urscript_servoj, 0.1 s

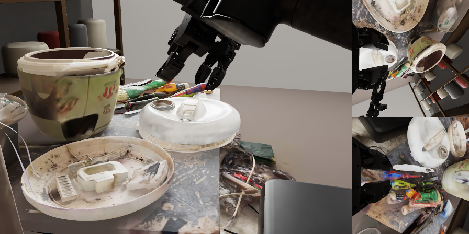R joints 15 -51 0 -78 -10 1 53, 345 -428 44, 36 50 -79, 81 -59 0, 29. L joints 18 17 -6 -135 77 52 30, 350 22 217, 59 -58 -56, -11 -75 66, 44. Camera 159 689 355, 23 -91 -35, -97 -25 0
servoj([0.2540, -0.8889, 0.0050, -1.3608, -0.1825, 0.0233, 0.9272]) # right
rq_move(166) # right
servoj([0.3206, 0.3013, -0.1095, -2.3532, 1.3475, 0.9016, 0.5309]) # left
rq_move(118) # left

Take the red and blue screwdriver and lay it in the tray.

servoj([0.3356, -0.9339, -0.0682, -1.4680, -0.2233, 0.0774, 0.9287]) # right
rq_move(217) # right
rq_move(114) # left
